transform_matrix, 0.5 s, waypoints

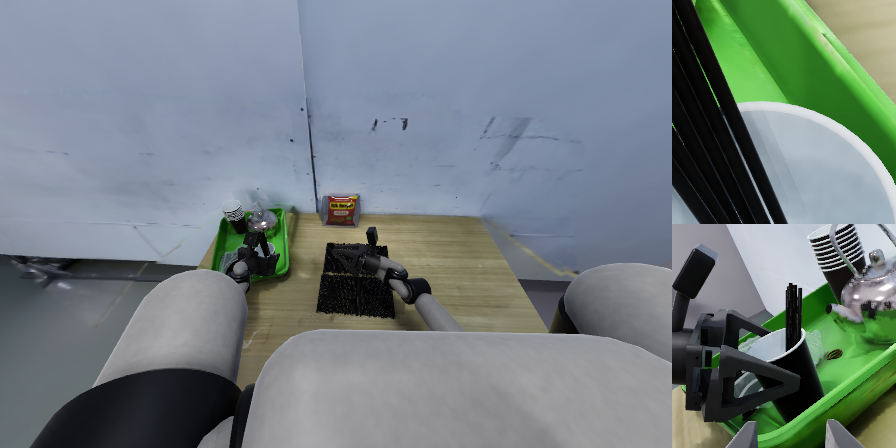R 469 62 162, 36 93 5, 87 -31 -38, 21. L 518 315 72, 84 -23 -49, -26 -96 1, 84. Base. Camera 65 61 699, 69 1 -72, 2 -100 0
right matrix: 0.343 0.868 0.358 0.469 -0.183 -0.313 0.932 0.062 0.922 -0.385 0.051 0.162; gripper: 0.021
left matrix: 0.478 -0.264 0.838 0.518 -0.124 -0.964 -0.234 0.315 0.870 0.008 -0.493 0.072; gripper: 0.084
base: 0.000 0.000 0.000

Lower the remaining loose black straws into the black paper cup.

right gripper: 0.023
left matrix: 0.467 -0.261 0.845 0.468 -0.135 -0.965 -0.223 0.333 0.874 -0.010 -0.486 0.136; gripper: 0.085
base: 0.000 0.000 -0.002
